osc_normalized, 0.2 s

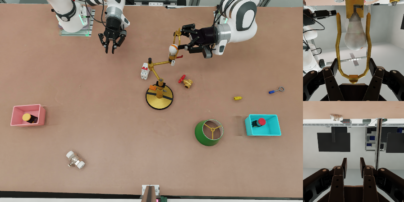R 328 -216 213, 99 -6 -12, 6 100 0, 29. L 360 107 340, 22 -98 4, 97 22 5, 70. Camera 889 6 1027, -34 -1 -94, -1 100 0

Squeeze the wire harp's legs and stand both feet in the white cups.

[0.000, 0.000, 0.000, 0.000, 0.000, 0.000, 0.34, 0.000, 0.006, -0.003, -0.002, 0.000, 0.006, 0.32]
